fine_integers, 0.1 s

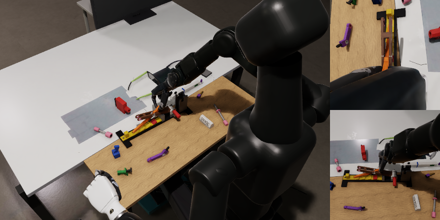R 480 52 80, -20 49 -85, 98 1 -22, 9, tips -30 92 168, -32 128 174, -33 99 117, -52 101 114, -69 103 109. L 277 396 163, 78 -40 -49, 63 45 64, 15, tips -7 92 172, -7 131 183, 6 98 122, 25 101 123, 44 103 122. Camera -267 552 1054, 55 -39 -74, -58 -81 0
47955,5250,8028,-18891,-18100,-2762,872,-3039,9193,16791,-3177,12787,17447,-3256,9862,11713,-5153,10063,11362,-6937,10289,10856,27655,39579,16338,12537,16653,2083,1473,-724,9192,17185,-658,13106,18304,616,9813,12231,2546,10054,12331,4395,10289,12215

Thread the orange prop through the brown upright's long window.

47714,6227,7668,-18712,-18345,-3033,0,-3038,9162,16802,-3177,12791,17449,-3254,9864,11707,-5153,10063,11362,-6937,10289,10856,27679,39574,16336,12557,16651,2091,0,-715,9169,17192,-658,13047,18282,616,9813,12231,2546,10054,12331,4395,10289,12215
